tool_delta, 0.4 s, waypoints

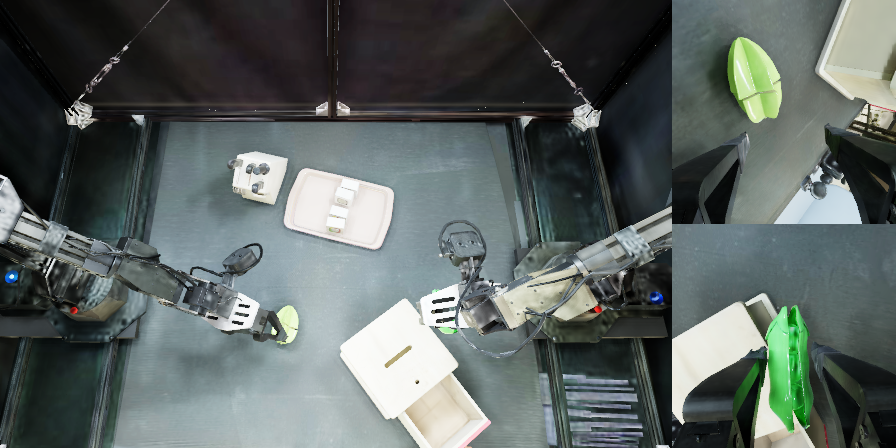R 191 862 192, -18 96 24, 98 14 17, 32. L -112 942 161, 65 74 -16, 70 -67 -24, 60. Camera 1016, 1 93 37, 100 -1 0

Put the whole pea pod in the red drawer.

R340476452489471475468 L500500500500500500500
